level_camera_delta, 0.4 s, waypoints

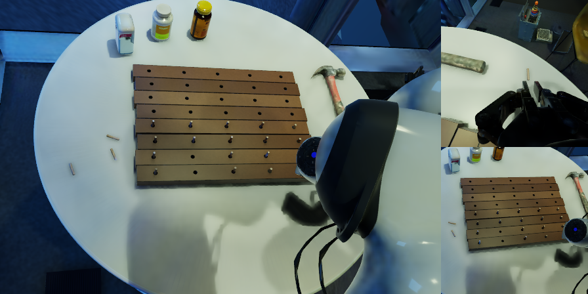R 517 811 414, 67 70 24, 36 -2 -93, 18. Camera 850, 19 85 49, 98 -21 0

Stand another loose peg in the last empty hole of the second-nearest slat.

R508505499503501502500
